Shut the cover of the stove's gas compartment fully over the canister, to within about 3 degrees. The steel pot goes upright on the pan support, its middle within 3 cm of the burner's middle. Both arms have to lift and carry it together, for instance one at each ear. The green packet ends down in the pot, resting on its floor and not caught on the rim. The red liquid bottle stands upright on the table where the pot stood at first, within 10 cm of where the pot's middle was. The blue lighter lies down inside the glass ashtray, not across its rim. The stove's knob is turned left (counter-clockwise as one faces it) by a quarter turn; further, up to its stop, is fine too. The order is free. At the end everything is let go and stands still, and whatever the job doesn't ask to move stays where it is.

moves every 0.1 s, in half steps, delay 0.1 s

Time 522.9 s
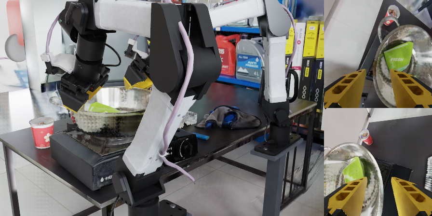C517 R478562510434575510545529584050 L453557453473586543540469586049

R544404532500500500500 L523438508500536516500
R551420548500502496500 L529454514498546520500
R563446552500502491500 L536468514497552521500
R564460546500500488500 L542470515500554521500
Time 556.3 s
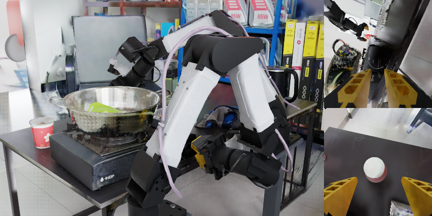C517 R461583563442575533548499588094 L523595470442515580532594505026

R519454483 L520496481484494479500
R518464485 L515502490489496487500
R518464485 L512504495492496491500
R518458485 L513500498496498491500
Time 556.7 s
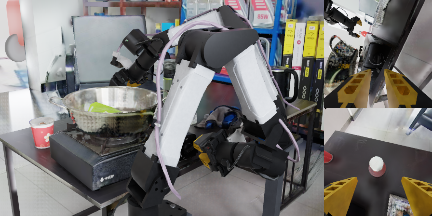C517 R463576561441573533547499588094 L525594467443526578542591501026

R513450485 L513498498498498492500
R513452485 L514496499498500492500
R515456486 L512496500499500493500
R515458486 L507498499
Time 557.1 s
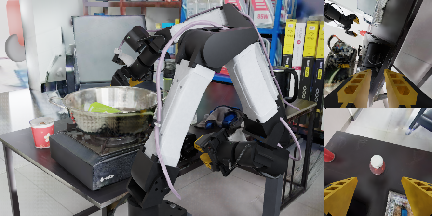C517 R465573560441574533547499588094 L526594467443528577544590500026

R514462487 L504500500
R511466488
R509472489
R508476491
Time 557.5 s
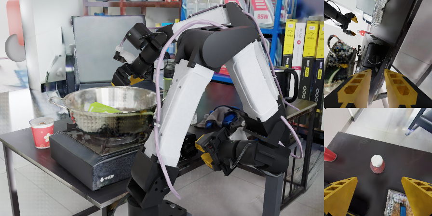C517 R466571559441573533547499588094 L527594467443529577545589499026

R508476491
R508476491
R504476493
R502484497
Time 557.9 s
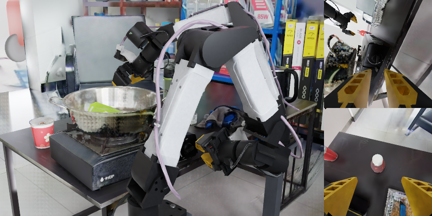C517 R467569559440573533547499588094 L527594467443529577545589499026

R501496498
hold
hold
R500504500
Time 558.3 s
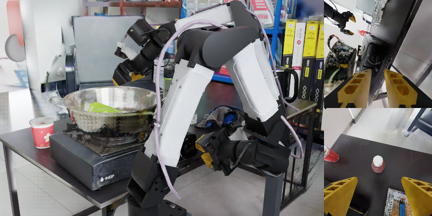C517 R467568558439572533547499588094 L527594467443529577545589499026

hold
hold
hold
hold
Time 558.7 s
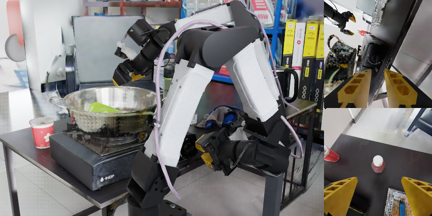C517 R467568558439572533547499588094 L527594467443529577545589499026

hold
hold
hold
hold
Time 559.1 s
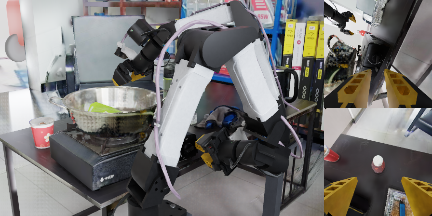C517 R467568558439572533547499588094 L527594467443529577545589499026

hold
hold
hold
hold
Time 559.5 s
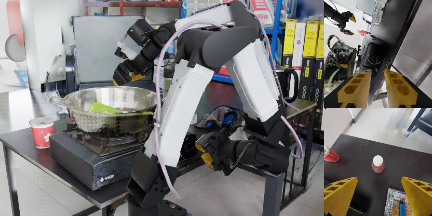C517 R467568558439572533547499588094 L527594467443529577545589499026

done
